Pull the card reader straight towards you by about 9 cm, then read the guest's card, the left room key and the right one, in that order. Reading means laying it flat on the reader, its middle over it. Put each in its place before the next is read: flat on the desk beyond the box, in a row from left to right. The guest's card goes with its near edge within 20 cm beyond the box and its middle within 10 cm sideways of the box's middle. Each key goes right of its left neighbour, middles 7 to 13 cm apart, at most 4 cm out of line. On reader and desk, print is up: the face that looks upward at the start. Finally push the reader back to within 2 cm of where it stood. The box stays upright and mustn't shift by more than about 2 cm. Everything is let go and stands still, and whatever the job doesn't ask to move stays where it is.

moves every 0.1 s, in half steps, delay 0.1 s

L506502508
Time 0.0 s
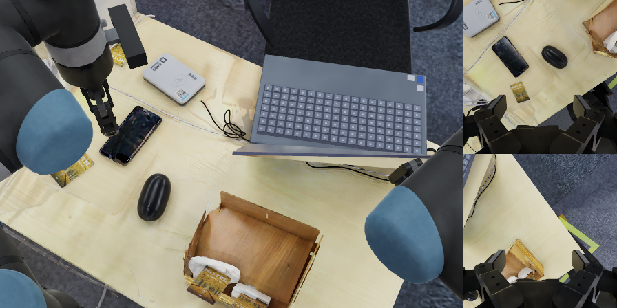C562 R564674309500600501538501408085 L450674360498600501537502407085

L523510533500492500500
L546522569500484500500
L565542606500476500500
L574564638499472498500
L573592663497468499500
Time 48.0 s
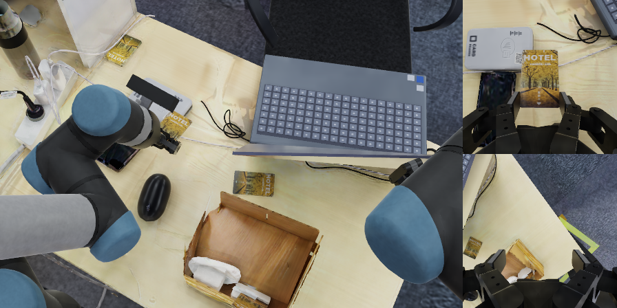C562 R564674309500600501538501408085 L465728377519592533582503443049

L490470418492564502490
L489470416493566499490
L486470413494566496490
L486470413495566494490
L486472413497562490490
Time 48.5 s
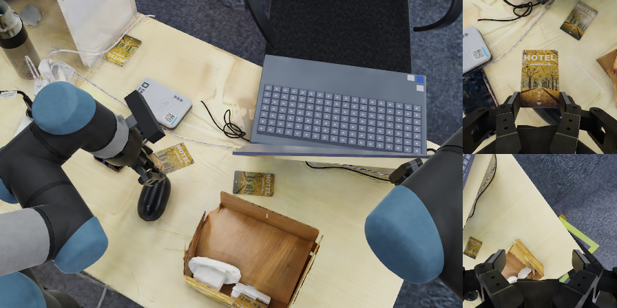C562 R564674309500600501538501408085 L463721358532594514543499410049

L485474416499560489490
L484476419501558488490
L485478425503554487490
L486482431502548486490
L486484440503542487490
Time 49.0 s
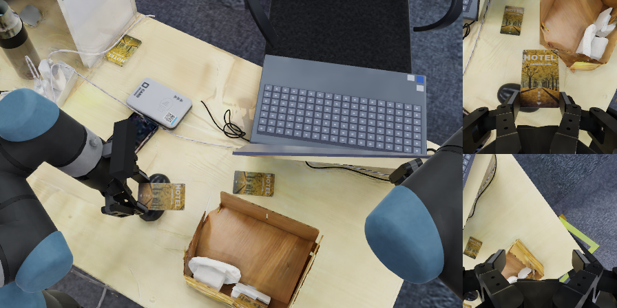C562 R564674309500600501538501408085 L460715340543590497499497400049

L487486448501536488490
L490490458502530490490
L493494468501522493490
L495498480502512495490
L496500491
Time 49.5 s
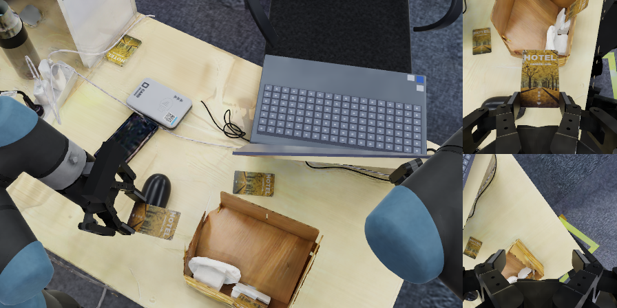C562 R564674309500600501538501408085 L458712330548587487474500403049

L498502496
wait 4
R496502502501498502500
R486508503504492503500
R470516506507482505500
R455524509513472507500
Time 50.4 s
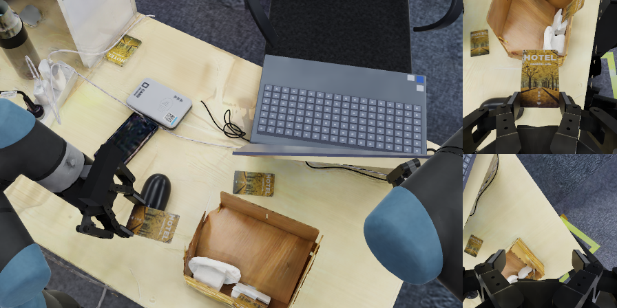C562 R562675309498600503541503409085 L458712329548586487473500404049

R440530514516464510500
R428536516521458512500
R418538519526452512500
R411540518530446510500
R404542519533442508500
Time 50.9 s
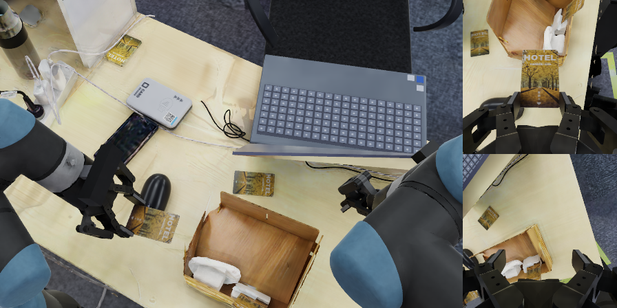C562 R548682312488598516565520427085 L458712329548586487473500404049

R400542519536440509500
R399542517539440507500
R401538516540440504500
R402538514543442501500
R407532511543446501500
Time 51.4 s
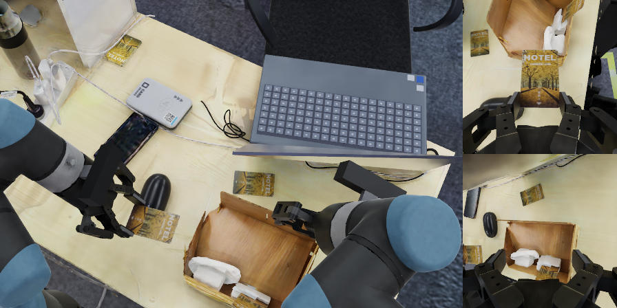C562 R526691316471590534588539473085 L458712329548586487473500404049

R412530508542450499500
R420526506541454497500
R428524505538460496500
R441518503535466498500
R452514502528474497500
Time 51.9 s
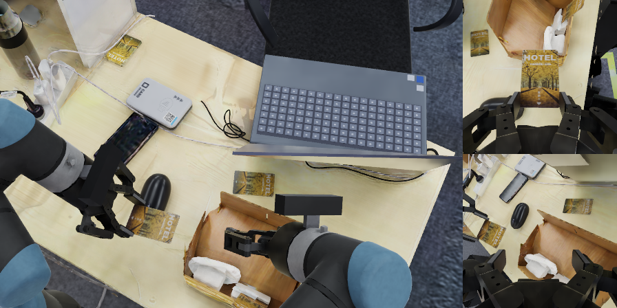C562 R507698318457577547590539518085 L458712329548586487473500404049

R465510502521480498500
R478506500513488498500
R491502500506494499500
hold
hold
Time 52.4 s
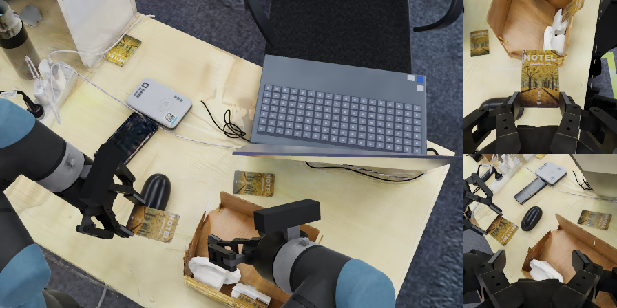C562 R501699318452571551587535534085 L458712329548586487473500404049

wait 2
R498502501502498499500
R494502501504492498500
R487504502506484499500
R480504505509474500500
R477506507512466501500
R472506507515460499500
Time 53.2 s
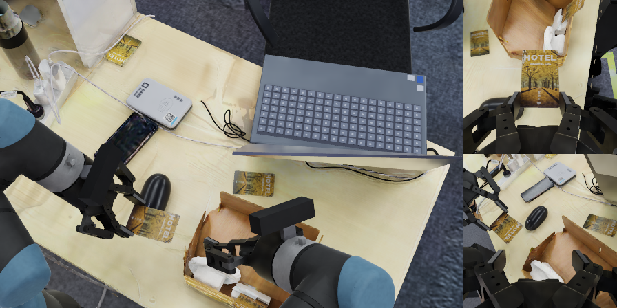C562 R499700319447569548583533545085 L458712329548586487473500404049

R468508507520458499500
R466508508522456500500
R465508511523454502500
R465510511526454503500
R464510509527456504500
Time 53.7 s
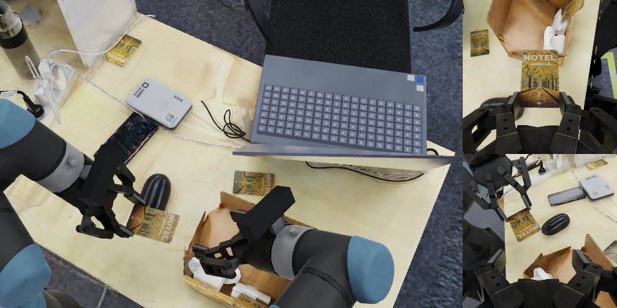C562 R492702320432562538563523574085 L458712329548586487473500404049

R466512508530460505500
R468510507527464504500
R470512508525468505500
R474510506522472504500
R480510505521476505500
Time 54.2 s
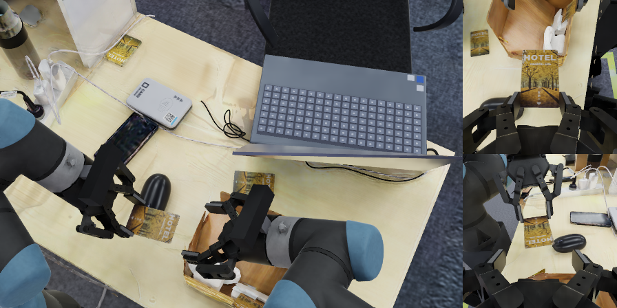C562 R484705322420553528537507593085 L458712329548586487473500404049

R485506505515484504500
R491504504508490503500
R496500502
hold
hold
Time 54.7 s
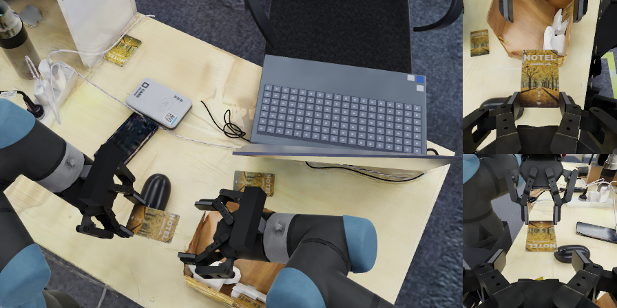C562 R481707322416548525528499596085 L458712329548586487473500404049

hold
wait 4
R496504504
R485514510
R470522515
R457528517
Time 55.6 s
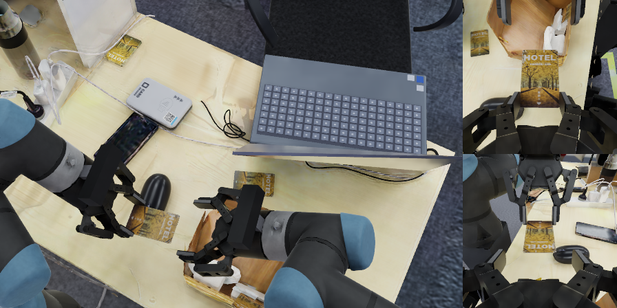C562 R480708324416549525528499596085 L458712329548586487473500404049

R455524513501500502500
R465518506
R482508500
R492502497
hold
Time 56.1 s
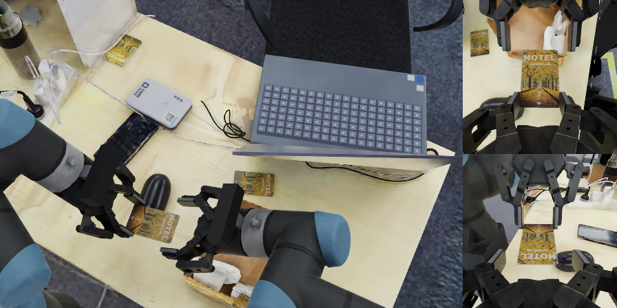C562 R473711326416548525528499596085 L458712329548586487473500404049

hold
hold
hold
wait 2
R500500500500500500460
R500500500500500500460
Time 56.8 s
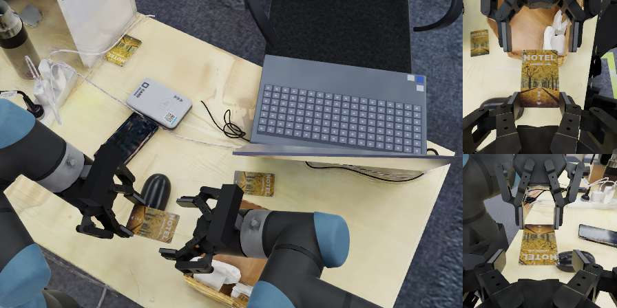C562 R473711326416548525528499596084 L458712329548586487473500404049

R500500500500500500460
R500500500500500500475
R500500500500500500490
R502500499500500500493
R503500501500500500493
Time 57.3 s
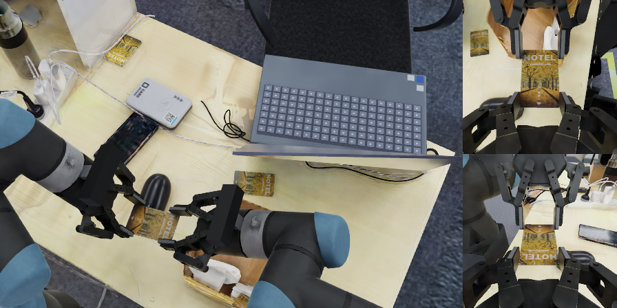C562 R473711326416548525528499596050 L458712329548586487473500404049

R502500499500500500493
hold
hold
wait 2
L498500501501500502523
L498498501501500502523
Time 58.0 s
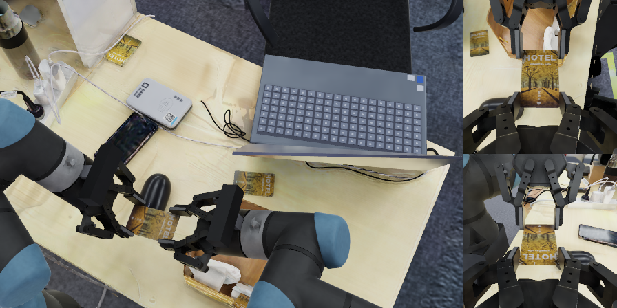C562 R473711326416548525528499596050 L458712329549586487473500404049

L498500501500500500523
L500500500500500500514
L489486501
L477472503499498503500
L493446481496486509500
